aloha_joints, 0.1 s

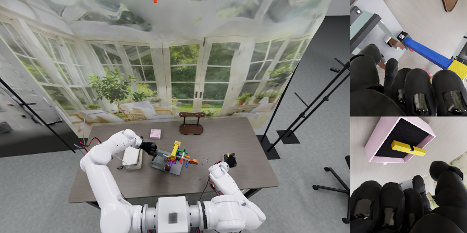R joints -92 -48 63 -92 28 49 -68, 451 -457 88, 82 -2 -57, 2 100 -2, 22, tips -16 -134 205, -5 -158 197, -10 -118 108, 4 -116 106, 15 -113 97. L joints -16 -59 60 -72 77 -3 68, 470 137 194, 25 -8 -97, -33 -94 -1, 19, tips -11 144 196, -2 157 183, -8 128 111, 4 125 96, 20 119 86. Camera -103 -8 1268, 65 -3 -76, -5 -100 -1
[-0.288, -1.032, 1.039, -1.252, 1.349, -0.052, 1.190, 0.21, -0.011, 0.144, 0.196, -0.002, 0.157, 0.183, -0.008, 0.128, 0.111, 0.004, 0.125, 0.096, 0.020, 0.119, 0.086, -1.602, -0.838, 1.100, -1.605, 0.489, 0.851, -1.182, 0.22, -0.016, -0.134, 0.205, -0.005, -0.158, 0.197, -0.010, -0.118, 0.108, 0.004, -0.116, 0.106, 0.015, -0.113, 0.097]

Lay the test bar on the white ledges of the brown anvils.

[-0.288, -1.032, 1.039, -1.252, 1.349, -0.052, 1.190, 0.23, -0.011, 0.144, 0.196, -0.002, 0.157, 0.183, -0.008, 0.128, 0.111, 0.004, 0.125, 0.096, 0.020, 0.119, 0.086, -1.612, -0.839, 1.091, -1.603, 0.540, 0.850, -1.238, 0.23, -0.016, -0.134, 0.205, -0.005, -0.158, 0.197, -0.010, -0.118, 0.108, 0.004, -0.116, 0.107, 0.015, -0.113, 0.096]
